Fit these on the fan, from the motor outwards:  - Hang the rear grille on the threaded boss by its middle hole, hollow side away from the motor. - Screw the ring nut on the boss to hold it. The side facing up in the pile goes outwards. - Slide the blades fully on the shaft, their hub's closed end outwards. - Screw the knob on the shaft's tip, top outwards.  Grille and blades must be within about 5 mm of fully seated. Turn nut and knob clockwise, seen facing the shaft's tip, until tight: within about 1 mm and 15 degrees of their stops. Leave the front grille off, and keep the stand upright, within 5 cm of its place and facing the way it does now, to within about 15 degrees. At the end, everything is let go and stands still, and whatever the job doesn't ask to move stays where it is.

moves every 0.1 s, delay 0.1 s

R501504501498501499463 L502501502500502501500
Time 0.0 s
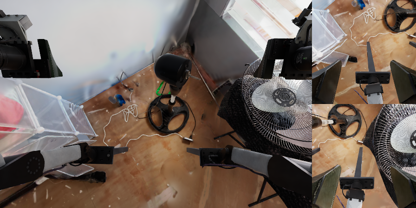C575 R588602306501588547600501496087 L410603306501589545600499498087

R501508502497501499463 L504502505501504502500
R503519505493503497478 L509504511502508505500
R505529508489505495500 L515506517503513507500
R507538512485507492500 L521508522505518510500
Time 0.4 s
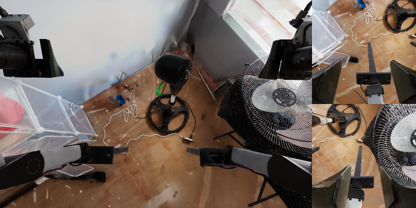C575 R588606306503591542600499495051 L413604308501589545600502493087

R509543514483508490500 L523508525507520511500
R509532511487507491500 L517505521507515510500
R510532509487508491500 L518502522508516510500
R511533509487509490500 L521500523510517511500
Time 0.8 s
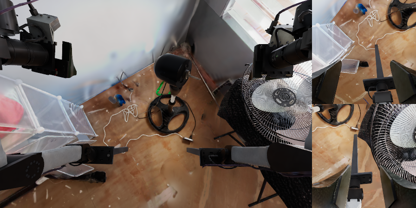C575 R590619310511596526599491492051 L420607313502588548597511476087

R509530507488508491500 L519501519508515509500
R509535507485508490500 L523501518509516510500
R510537507484508489500 L525500519510517511500
R508530505487507490500 L523500516509515509500
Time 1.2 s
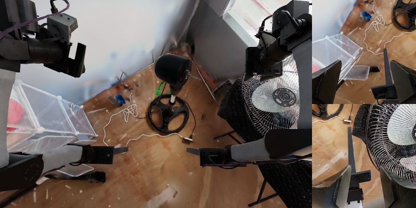C575 R592630314520597511598482488051 L428610318503585552590520461087

R508533505486507490500 L526498516511516509500
R509534504484508489500 L529498517512516510500
R508528502486507490500 L526497513511514508500
R508527503487506491500 L530495512512516508500
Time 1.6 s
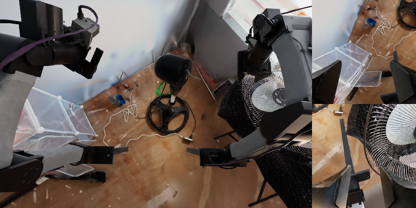C575 R593643317527596495595473486051 L438613321506583556579530447087

R507520503489506490500 L532494513513516508500
R507512502492505491500 L528493510512514507500
R505509500492504492500 L533493508513515507500
R504506497493503494500 L534493507514515507500
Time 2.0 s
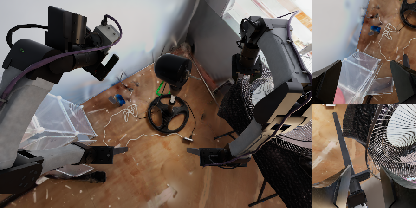C575 R595650318532594486593466484051 L447615323509579561569539438087

R504502497494502495500 L531493505513514506500
R503499495494501496500 L534491503514515506500
R502497494495501496500 L532488503515514505500
R502496494495501496500 L533488501514514505500
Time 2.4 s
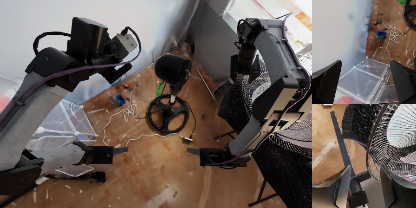C575 R596651319533593485592465483051 L459618322514575564554548431087

R502496493495500497500 L521486502512509503500
R502496493495500497500 L516485502512507502500
R501497491494500497500 L514487500511506501500
R501497492495500498500 L517488497510507501500
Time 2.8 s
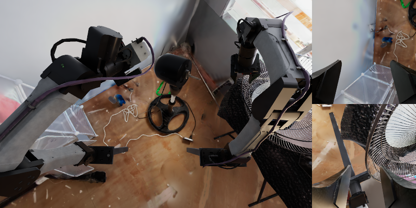C575 R596651319535592484591463483051 L465618322517572567546555430087

R500498493496500499500 L516486497509507500500
R500498495 L512484499509506500500
R500499497 L509485499509505500500
L509487498508504500500
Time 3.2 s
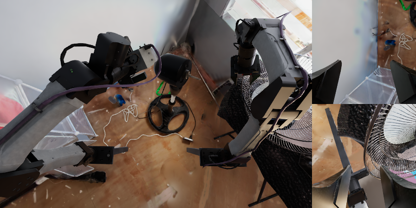C575 R596650318536591481591461485051 L470619321520570569540558429087

L509487497508504500500
L509486498508504499500
L507486499507503499500
L504486499506502498500
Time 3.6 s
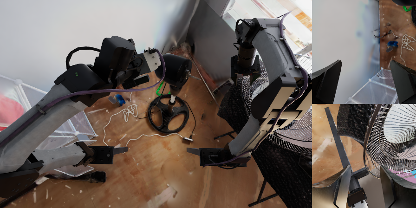C575 R596650318536591481591461485051 L472619320521569569537560429087

L502485500506502498500
L501486500506501498500
L501486499505501498500
L500487499505501498500
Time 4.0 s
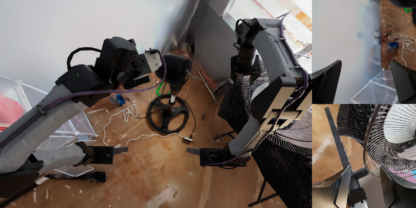C575 R596650318536591481591461485051 L473619321522568570537561430087

L500487499504501498500
L500491500503501499500
L501497500
hold
